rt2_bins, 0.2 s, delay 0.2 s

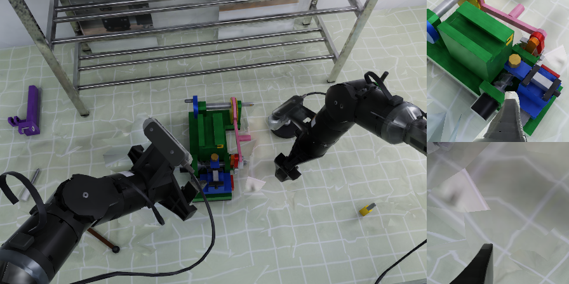R 359 -157 54, 1 14 -99, 56 -82 -11, 97. L 318 70 161, 42 -61 -68, -83 -55 -2, 60. Camera 92 59 676, 47 -7 -88, -14 -99 0

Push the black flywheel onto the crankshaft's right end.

0 134 124 130 106 119 175 9 128 128 128 128 128 128 105
